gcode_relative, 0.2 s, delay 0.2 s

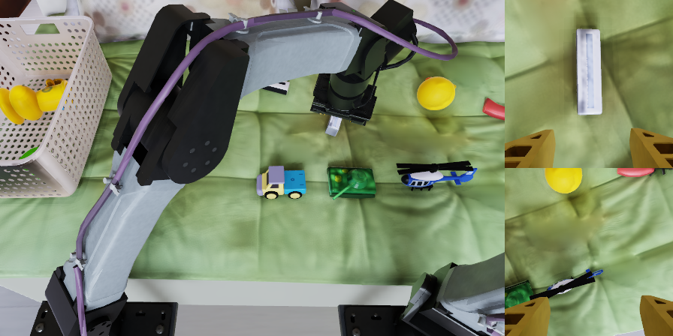R 281 -390 240, 40 -9 -91, -31 -95 -5, 54. L 374 -153 72, 40 -13 -91, -34 -94 -2, 44. Camera -76 1 547, 56 2 -83, 2 -100 -1

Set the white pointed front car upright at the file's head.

T1 G91 G1 X0.0 Y0.0 Z0.0 A0.0 B0.0 C0.0 S54.6
T2 G91 G1 X2.2 Y-2.7 Z-8.6 A0.0 B0.0 C0.0 S43.1
